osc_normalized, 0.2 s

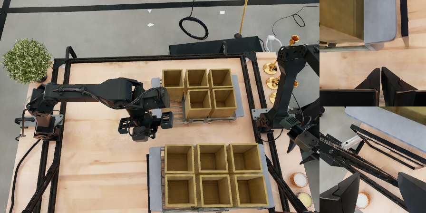R -175 -419 292, -46 26 -85, 81 52 -28, 40. L -80 18 236, -36 -31 -88, 2 94 -34, 0. Camera -288 1 1034, 36 -1 -93, -4 -100 0

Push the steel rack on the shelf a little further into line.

[0.000, 0.000, 0.000, 0.000, 0.000, 0.000, 0.00, -0.076, 0.005, -0.043, 0.000, 0.000, 0.000, 1.00]
